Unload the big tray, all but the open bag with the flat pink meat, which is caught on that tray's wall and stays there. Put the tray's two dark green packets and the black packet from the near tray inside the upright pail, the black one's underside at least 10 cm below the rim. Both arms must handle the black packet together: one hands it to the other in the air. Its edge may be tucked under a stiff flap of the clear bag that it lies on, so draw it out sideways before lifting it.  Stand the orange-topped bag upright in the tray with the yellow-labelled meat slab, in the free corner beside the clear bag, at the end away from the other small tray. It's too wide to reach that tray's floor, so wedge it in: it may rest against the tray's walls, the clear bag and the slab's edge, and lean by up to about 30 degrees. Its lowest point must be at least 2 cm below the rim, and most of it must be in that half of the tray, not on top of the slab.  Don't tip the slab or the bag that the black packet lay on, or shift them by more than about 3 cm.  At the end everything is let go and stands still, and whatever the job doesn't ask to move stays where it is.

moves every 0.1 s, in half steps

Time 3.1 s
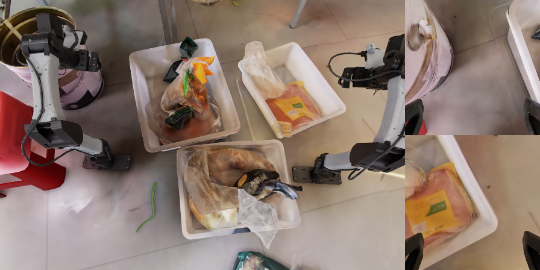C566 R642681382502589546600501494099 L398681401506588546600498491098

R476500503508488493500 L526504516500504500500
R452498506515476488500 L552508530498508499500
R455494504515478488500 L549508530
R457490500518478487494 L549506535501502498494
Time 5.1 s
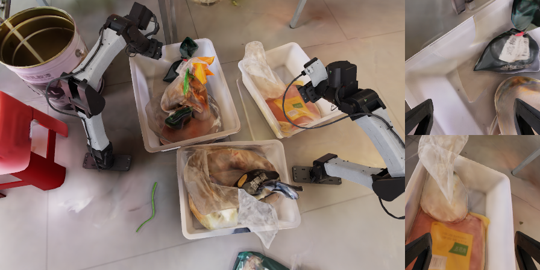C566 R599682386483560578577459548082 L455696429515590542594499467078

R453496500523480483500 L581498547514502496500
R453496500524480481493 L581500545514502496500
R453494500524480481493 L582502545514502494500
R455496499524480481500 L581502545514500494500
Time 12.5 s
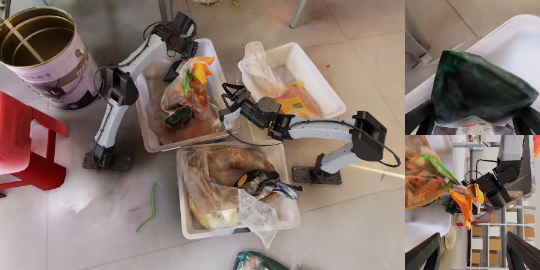C566 R524687377429506571495400503065 L489715452523581553592500461076

L495540509495500504500
L495540502493494505500
L493538496493488505500
L496536491494482503500
L496536491494482503500
L493540496495480506493
L491544500495478506493
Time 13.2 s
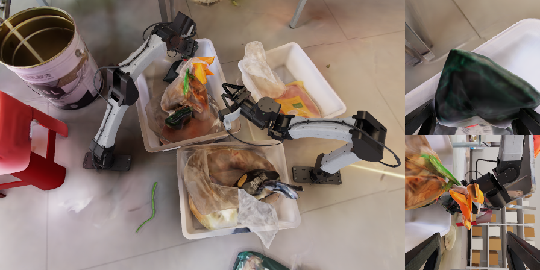C566 R524687377429506571495400503065 L488715452520581555594498467071

L494542499495482506500
L497540496493486505500
L497540496493490505500
L497540496493492505500
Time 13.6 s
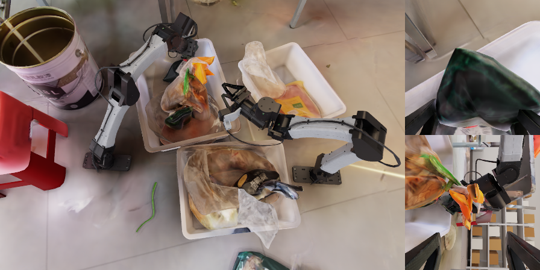C566 R524687377429506571495400503065 L488715452518581556596498471070

L497540496494494508500
L497540496494494508500
L497538496492496507500
L497536496493498505500
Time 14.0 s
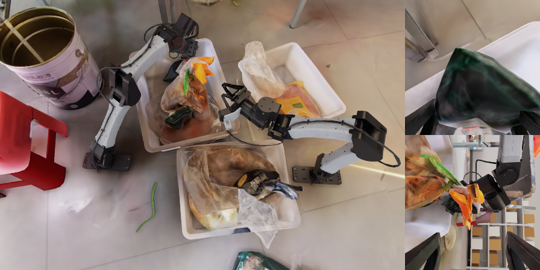C566 R524687377429506571495400503065 L488715452516581557596500473070

L501534494492500503500
L501534494492500503500
L501534494492500503500
L497528485492502503500
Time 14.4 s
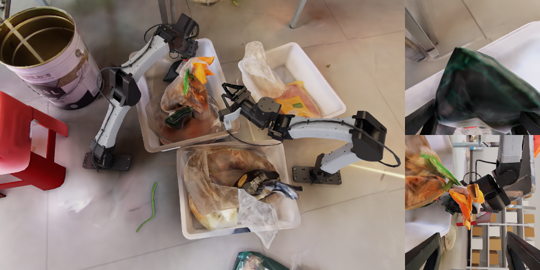C566 R524687377429506571495400503065 L488716452515581557597500474070

L492520473492502503500
L491528475492502503500
L497500485
L505462498509502491500
